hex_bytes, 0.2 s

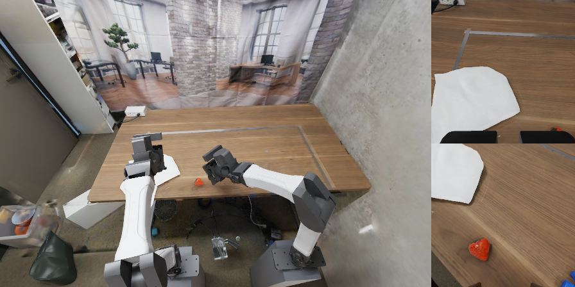R -17 749 458, -51 66 55, 73 0 68, 56. L -244 617 427, -11 65 75, 99 1 14, 0. Camera 861, -1 75 66, 100 2 0

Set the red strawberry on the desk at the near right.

80471A91C87D7D079A3E07FB8008008047F87FBFFF
